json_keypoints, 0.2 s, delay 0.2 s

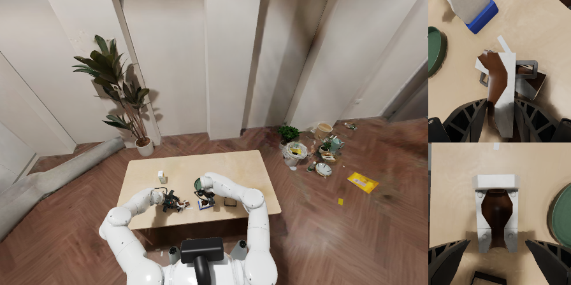R 483 -42 77, 0 1 -100, 98 20 0, 70. L 488 202 34, 15 -52 -84, -84 38 -39, 30. Camera -78 -30 1257, 68 -5 -73, -7 -100 0
{"right": {"points": [482.7, -42.9, 197.3, 438.4, -51.1, 77.2, 527.1, -33.2, 77.4]}, "left": {"points": [469.6, 264.1, 134.7, 467.1, 211.7, 24.0, 508.8, 192.6, 43.3]}}

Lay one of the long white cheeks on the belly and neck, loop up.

{"right": {"points": [482.7, -43.0, 197.3, 438.5, -51.1, 77.2, 527.1, -33.2, 77.5]}, "left": {"points": [447.3, 285.0, 158.1, 460.1, 235.1, 49.2, 475.1, 224.7, 57.6]}}
